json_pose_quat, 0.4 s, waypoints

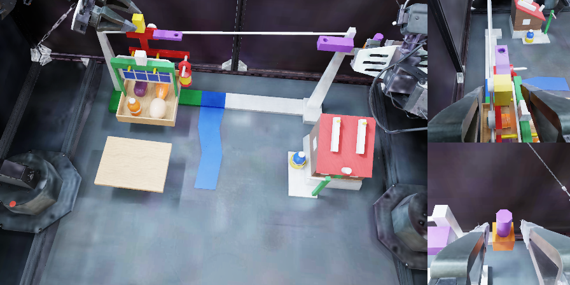R 306 -289 296, 92 0 -40, 0 -100 1, 32. L 308 231 305, 0 -91 -42, -100 -1 2, 38. Camera -230 25 838, 44 2 -90, 9 -100 2
{"right": {"position": [0.306, -0.289, 0.296], "rotation": [0.003, 0.837, 0.001, 0.547], "gripper": 0.032}, "left": {"position": [0.308, 0.231, 0.305], "rotation": [0.384, 0.602, -0.589, 0.378], "gripper": 0.038}}

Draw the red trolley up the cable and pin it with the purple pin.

{"right": {"position": [0.316, -0.290, 0.290], "rotation": [0.000, 0.837, 0.001, 0.547]}, "left": {"position": [0.308, 0.221, 0.299], "rotation": [0.386, 0.602, -0.588, 0.378], "gripper": 0.037}}
